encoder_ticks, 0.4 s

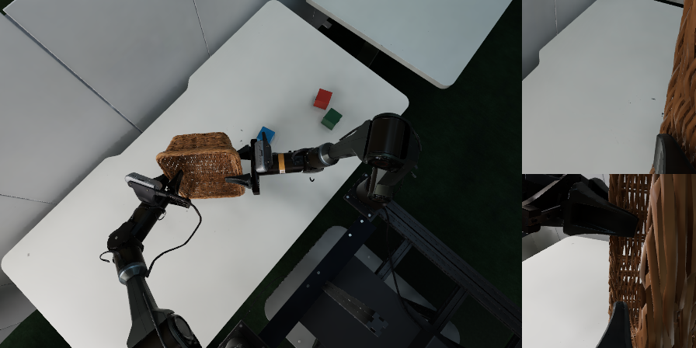R joints 27 102 -29 -21 -63 18, 347 -57 220, 70 71 -11, 67 -70 -24, 62. L joints -9 115 -78 -83 55 109, 445 55 232, 29 -87 -40, -93 -36 11, 19. Camera 154 29 1018, 14 -16 -98, -75 -66 0
2360,3206,1719,1809,1330,2256,62,1946,3360,1164,1105,2669,3284,19

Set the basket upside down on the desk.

2357,3206,1719,1804,1324,2264,20,1946,3360,1167,1101,2672,3289,44
